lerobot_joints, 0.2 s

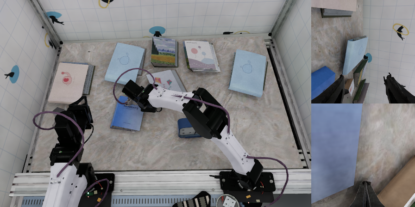R joints 56 135 103 -40 29 -34, 372 60 13, 56 -8 -83, 82 -10 56, 0. L joints 0 28 16 -8 0 -90, 266 306 174, 95 1 -32, 32 0 95, 47. Camera -172 -7 943, 49 5 -87, 0 -100 -5
{"right_j1.pos": 55.6, "right_j2.pos": 135.0, "right_j3.pos": 102.8, "right_j4.pos": -39.8, "right_j5.pos": 29.1, "right_j6.pos": -34.1, "right_grip.pos": 0, "left_j1.pos": -0.2, "left_j2.pos": 27.6, "left_j3.pos": 16.4, "left_j4.pos": -7.7, "left_j5.pos": 0.1, "left_j6.pos": -90.2, "left_grip.pos": 51}

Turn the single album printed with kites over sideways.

{"right_j1.pos": 56.9, "right_j2.pos": 132.3, "right_j3.pos": 106.3, "right_j4.pos": -46.4, "right_j5.pos": 33.3, "right_j6.pos": -34.0, "right_grip.pos": 0, "left_j1.pos": -0.2, "left_j2.pos": 27.6, "left_j3.pos": 16.4, "left_j4.pos": -7.7, "left_j5.pos": 0.1, "left_j6.pos": -90.2, "left_grip.pos": 52}
